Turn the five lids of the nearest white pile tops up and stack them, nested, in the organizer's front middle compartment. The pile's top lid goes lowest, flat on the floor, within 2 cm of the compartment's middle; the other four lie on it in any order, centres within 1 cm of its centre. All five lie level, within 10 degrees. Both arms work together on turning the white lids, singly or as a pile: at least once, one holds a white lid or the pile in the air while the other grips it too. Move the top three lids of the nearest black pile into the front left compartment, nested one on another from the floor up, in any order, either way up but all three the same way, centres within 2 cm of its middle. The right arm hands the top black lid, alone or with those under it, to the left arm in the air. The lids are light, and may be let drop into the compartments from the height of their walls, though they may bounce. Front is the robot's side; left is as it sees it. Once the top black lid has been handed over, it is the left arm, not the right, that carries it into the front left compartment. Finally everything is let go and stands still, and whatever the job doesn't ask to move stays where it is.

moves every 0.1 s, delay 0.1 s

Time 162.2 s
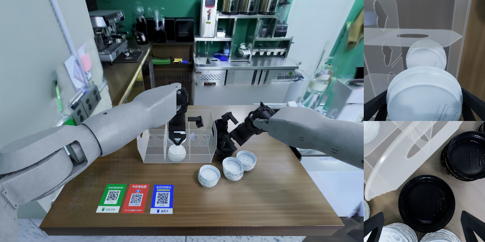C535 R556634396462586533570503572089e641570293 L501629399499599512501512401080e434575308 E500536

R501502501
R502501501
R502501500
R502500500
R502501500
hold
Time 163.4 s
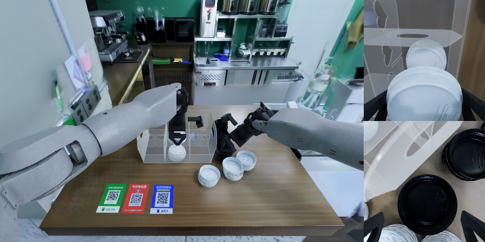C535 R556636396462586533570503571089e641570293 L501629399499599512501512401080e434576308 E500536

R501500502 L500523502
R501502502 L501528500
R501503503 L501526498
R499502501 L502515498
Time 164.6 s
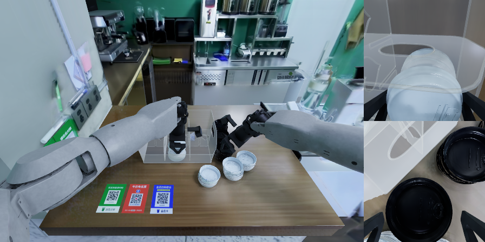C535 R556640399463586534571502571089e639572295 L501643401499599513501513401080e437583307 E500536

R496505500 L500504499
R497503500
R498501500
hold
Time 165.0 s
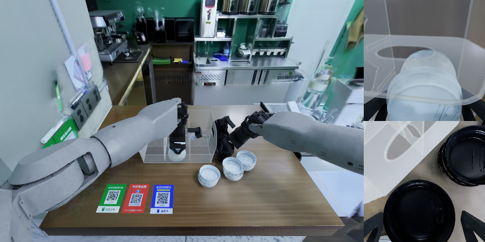C535 R555641400463586534570503571089e638573295 L501644401499599512501512401080e438583307 E500536

hold
hold
R499500500500499500495 L500500499499500500514
R499499500500499500495 L500499500500500500505
R500499500500500500492
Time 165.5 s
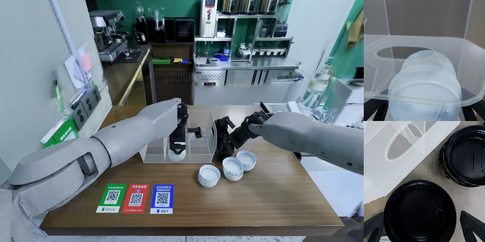C535 R555642399463587533570503571086e638573295 L501644401500599512501512401084e438584307 E500536

R500497501500500500492
R500498500500500500492
R500498500500500500492
R500499500500500500495
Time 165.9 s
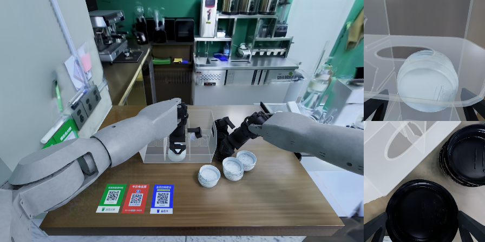C535 R555642399463587533570503572080e638573295 L501644401500599512501512401085e438584307 E500536

R500499500500500500495
R501491502500500500506 L500494501
R502484503 L500490502
R504467502500500502500 L500477500500500499500
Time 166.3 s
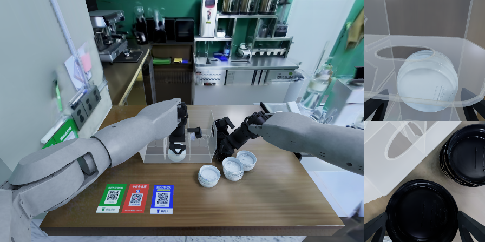C535 R555642399463587533570503572080e638572295 L501644401500599512501512401085e437583307 E500536

R505451502500500504500 L500466498500500497500
R508440504499501511500 L500453498502501491500
R510442504498501516500 L498446499504501485500
R505458498496501518500 L494453495505501482500
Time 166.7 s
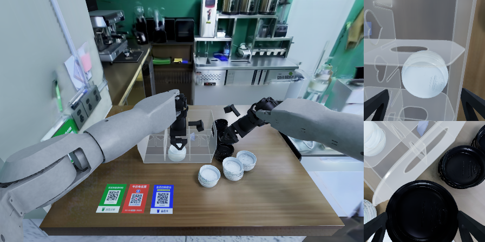C535 R556624400453583531569512572080e641567294 L503632399509599512500512401085e433581306 E500536

R498469495496501519500 L492464490505502482500
R484483487496500518500 L492480480503502483506
R475494481495500516500 L492491473502502484506
R476498482496499512500e504502496 L494498476501502488500
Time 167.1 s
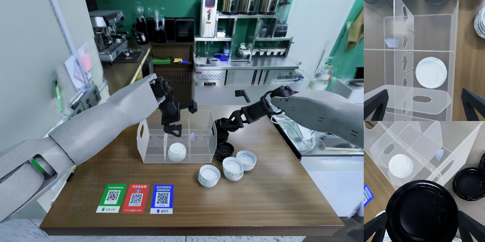C535 R553609398433569528563534570080e646566290 L502614396535591520503521402088e420582300 E500536

R475498482497499511500e503500497 L494498478501501490500
R474494481498500511500 L496492479502501489500
R468484481498500513500 L498487476502502487500
R480493486498500508500 L494494486502501492500
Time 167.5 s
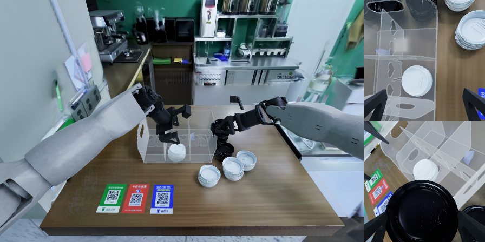C535 R541609390422558524556548568080e646569289 L502612386551584521504522402089e411590291 E500536

R481496487498500509500 L494496486502501492500
R475498482497500512500 L497492483502501489500
R471497478497499513500 L500495476501503487500e487521476
R470496478497499514500 L495494479502502486500e487522473
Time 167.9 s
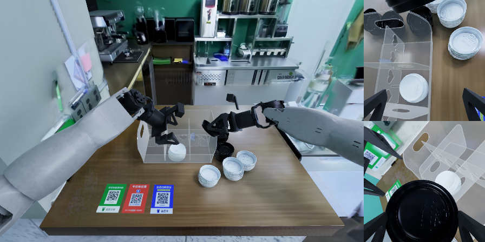C535 R531605383413544522546559566080e647573287 L501607379565573523505525403089e404596282 E500536

R469494479496500516500 L496495479502501485500
R475495483497500512500 L497499481501502489500
R475498482496499513500 L498498483502502487500
R472494481496499518500 L498492483504502482500
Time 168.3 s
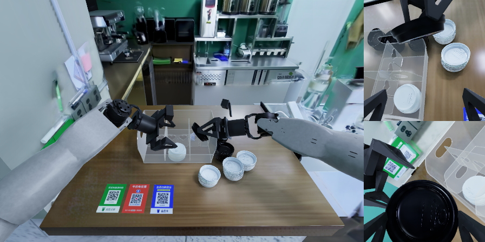C535 R522602378407529521536568564080e646579286 L500605374577559524508527404089e400602274 E500536

R472494481495499521500 L497489482504502480500
R473498481495499520500 L496500483502502482500
R478499484495500519500 L499500486503503481500
R482499486494500520500 L501498488503503481500
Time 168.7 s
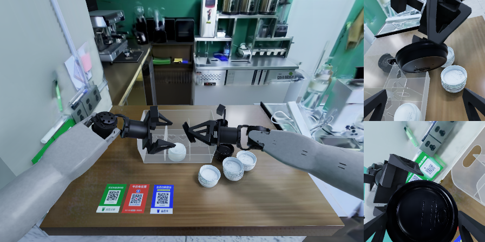C535 R512599372402502520514579560080e643587285 L499599369591534525514531406089e398610264 E500536

R487498490495499520500e485534492 L501499491503503481500
R490499493495499519500e483536491 L501497495503502480500
R493503495495500515500 L503500499502501485500
R496507497496501510500 L507501501501501490500
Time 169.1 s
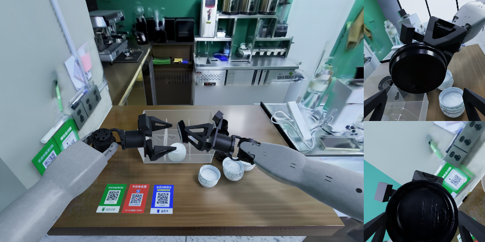C535 R507595367405474519488583554080e638599283 L499597365597505522519532407089e401618258 E500536

R498504498498500505500 L508500502500501495500
L509499502e511507503
R501499502e497507496 L508497502e509504503
R501496502e497507496 L508497502
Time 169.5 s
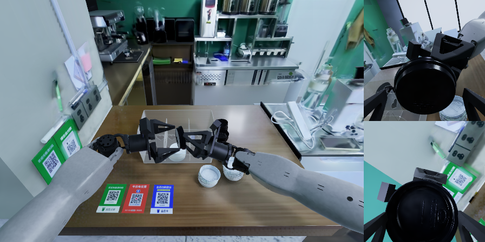C535 R506599366406471520485584552080e636603281 L502598365598500521520531407089e405621257 E500536

L507498502
R498505497 L506499502
R499502499 L503498502
R501497501 L501497501
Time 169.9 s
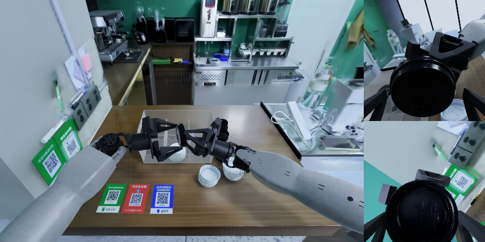C535 R506598367407470520485584552080e635604281 L504598366598500521520531407089e407622258 E500536

R501496502 L500498501
R500497501 L500498501
hold
L500498501
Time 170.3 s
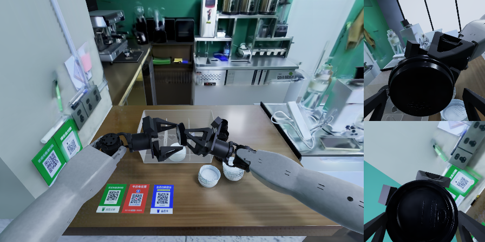C535 R506597367407470520485584553080e635604281 L504597366598500521520531407089e407622259 E500536

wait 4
L502498501
L503497502
L507497503
L510497503
L510498502
Re498506496 L508498501
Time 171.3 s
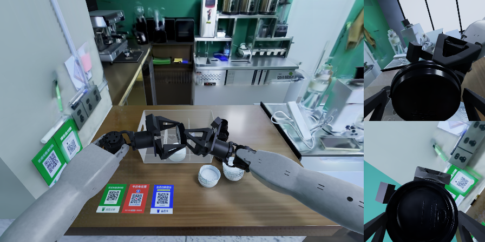C535 R506597367407470520485584553080e635605281 L507597367598500521520531407089e408623260 E500536

Re498506496 L504499500500500500495
L502500500500500500495
L500500500500500500492
R501497501 L500500499500500500492
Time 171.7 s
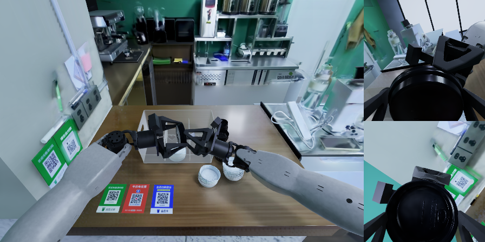C535 R506597367407471520485584552080e634606280 L509597368598500521520531407082e409623261 E500536

R501497501 L500499500500500500492
L500499500500500500492
L500499500500500500495
L500498500500500500495
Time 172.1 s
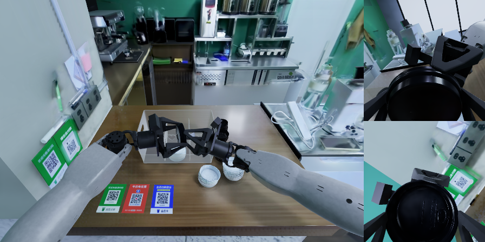C535 R506597367407471520485584552080e634606280 L509597368598500521520531407080e409623261 E500536

R500499500500500500514 L500498500500500500506
R500499500500500500510
R500499500500500500507
hold
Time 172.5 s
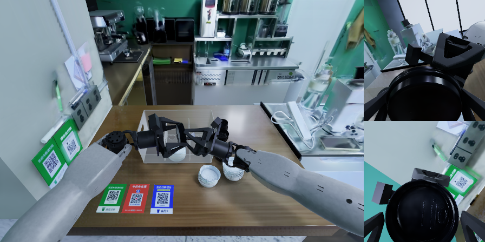C535 R506597367407471520485584552089e634606280 L509597368598500522520531407080e409623261 E500536

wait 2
R504499501 L497499499
R507499502 L494499499
R511499503 L490499498
R514499504 L487500499
R515500506502501494500 L486501504499499506500
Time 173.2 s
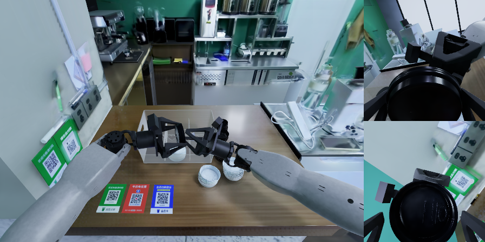C535 R508597367407470520484584552089e635606280 L507597367598501521520531407080e408622261 E500536

R514500507503501489500e510491497 L486501510498498510500
R523503512504501484500e514485498 L480499518497498516500
R531503516505500482500 L477495525497498519500
R523501512503500488500 L482492519500498512500
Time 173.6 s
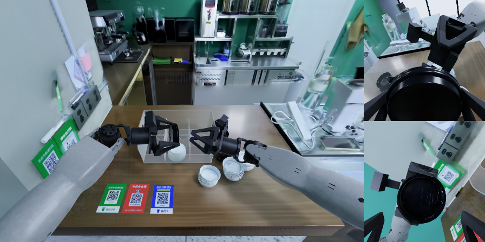C535 R516601370402488518500583556089e640602279 L500599373595521522515530406080e404616264 E500536

R524503515503502490500 L483492518500498509500
R525510514503501489500 L483503517497499511500
R528515514503500486500 L481507521497498514500
R532516518503501486500 L479500523498497513500
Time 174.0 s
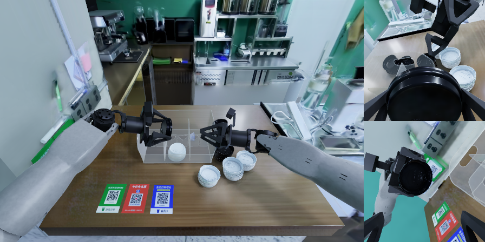C535 R524604375402501518512580559089e643596279 L494600378591534523512529405080e402609270 E500536

R532517518503501487500e505491500 L478499523498498513500
R530513518504501487500e503492501 L478501524499498513500
R518507511502501493500 L486499516500498507500
R518510510502500491500 L488503514498499508500
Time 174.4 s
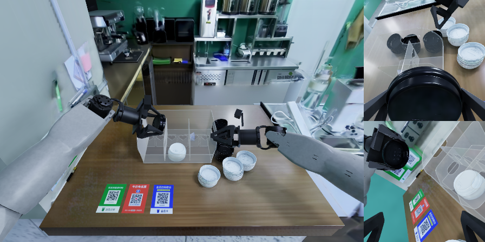C535 R536612382404520520528573562089e646593279 L486600388582551525510530405080e402601277 E500536

R523516512503500487500 L484513517496498513500
R525515515503501487500 L482513519497497514500
R527512516504501486500 L486504518499498513500
R528514516505500482500 L485508518497499516500
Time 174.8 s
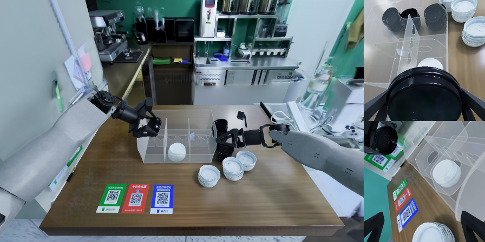C535 R544621386409536520540565565089e646590280 L479607393571567523507526404080e403595282 E500536

R519507512503500488500 L490504514498499512500
R517505511503501488500 L495506510498498512500
R519511511504500483500 L494513507497498516500e510490513
R520512512505500480500 L495517505496498520500
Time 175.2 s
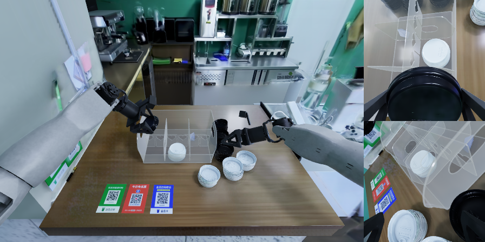C535 R551626389417551521550554567089e647586282 L475612398557579522505524403080e406590287 E500536

R518506512505501481500 L502512504496498519500
R512505508505500481500e500478509 L503509502496498519500
R508503507506500480500e499477510 L503505502497499518500
R504498505506499480500 L501504503497498519500
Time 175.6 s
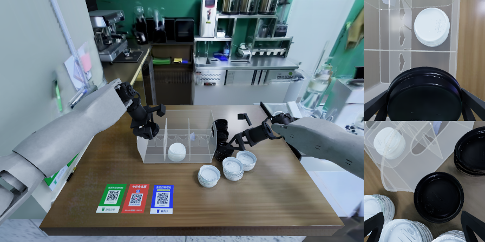C535 R560634393436572526565533569089e647581285 L474619398531594517502518402080e410586292 E500536

R498493504506499481500 L500505503496498519500
R494499504505499483500 L502503504497498517500
R491504504504498485500 L503503504498499514500
R493504502502499491500e492484512 L503500503499500507500
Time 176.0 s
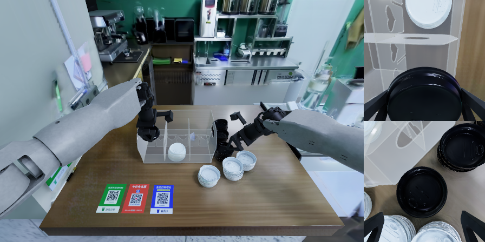C535 R561634395457584532570509571089e645575288 L473623398505599512501512401080e416580298 E500536

R493502502501499496500e495484509 L502501502e501488504
R495500503 L500503500e497489502
R496495508 L495500502501499502500
R497499507 L496499503
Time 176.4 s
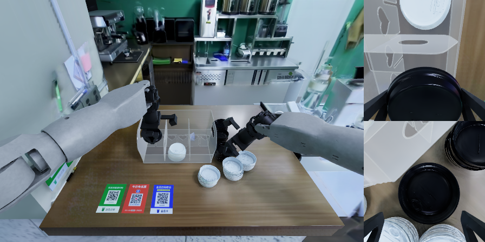C536 R552639395462587531570505572089e636574293 L469626400500599511499511401080e412577303 E500536

R497502504501500499500 L498501502
R497503503 L499503501
R497504503 L500505501
R499502503e498494503 L499503501e499494501
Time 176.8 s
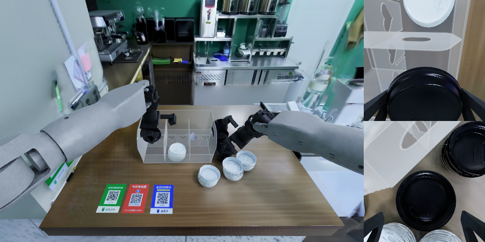C536 R551639398462587532570504572089e635574294 L468626401500599512500512401080e411577303 E500536

R499500502e499493502 Le499493501
R500498501
R499493504 L500497501
R499493504 L500497501
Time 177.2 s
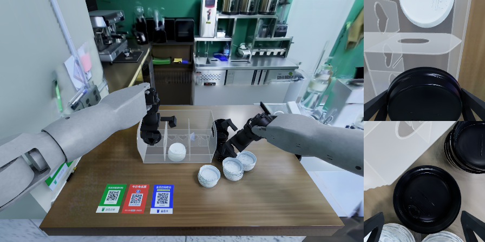C536 R551642397463588531570504572089e635573294 L468628401499599512500512401080e411576303 E500536

R500496502
R500497501
R500498501
R500498500
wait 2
R499501501 L500507500
R498503502 L501515501
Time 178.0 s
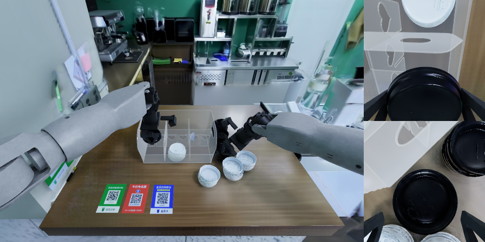C536 R551641398463587532570503572089e634573294 L468628401499599512500512401080e411576303 E500536

R497506503 L501523501
R496507503 L502528500499499500500
R496507502 L504526499
R497505501 L504517499
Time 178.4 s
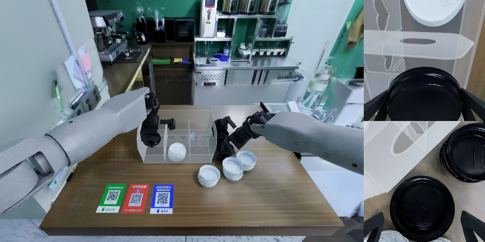C536 R550641400463586534570503571089e633573295 L467635403499599513502513401080e413579302 E500536

R498505501 L504512499
R499506501 L502511500
R499506500 L502511500
R499505499 L503509500
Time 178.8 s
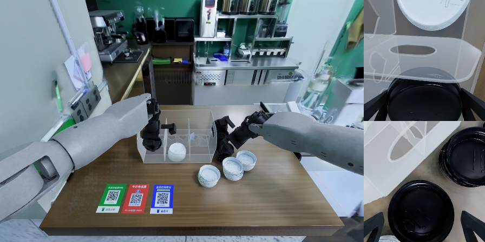C536 R549642401463586534570502571089e632573296 L468640403499599513502513401080e414582302 E500536

R499505500 L503509499
R500504500 L503507499
R499504499 L502507499
R499505499 L502507500
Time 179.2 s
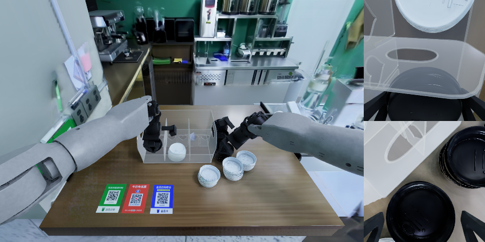C536 R549643401463586534570502571089e631574297 L468642403499599513502513401080e415583302 E500536

R499504499 L502506499
R500503499 L502504499
R500502499 L502501499
R500502499 L502500499
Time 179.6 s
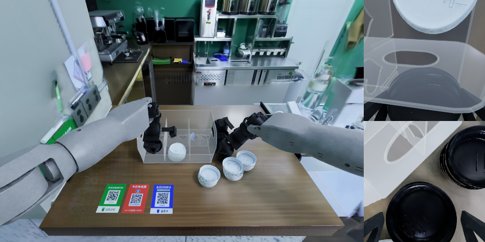C536 R549643401463586534570502571089e631574297 L468644403499599513502513401080e415584302 E500536

R500502499 L502500499
R500501499 L502500499
R500501499
hold
hold
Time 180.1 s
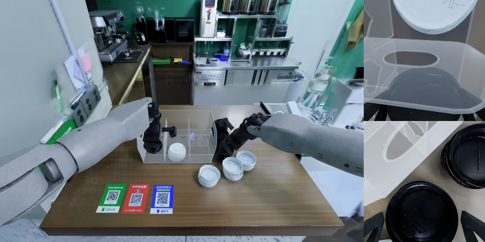C536 R549644401463586533570503571089e631574297 L468644403499599513502513401080e415584302 E500536

hold
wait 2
R500498500500500500495 L500499500500500500514
R500498500500500500495 L500499500500500500505
R500499500500500500492
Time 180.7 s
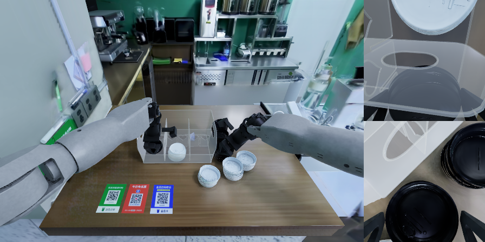C536 R549644401463587533570503571086e631574297 L468644403499599513502513401084e415584302 E500536

R500498500500500500492
R500499500500500500492
R500499500500500500492
R500498500500500500495
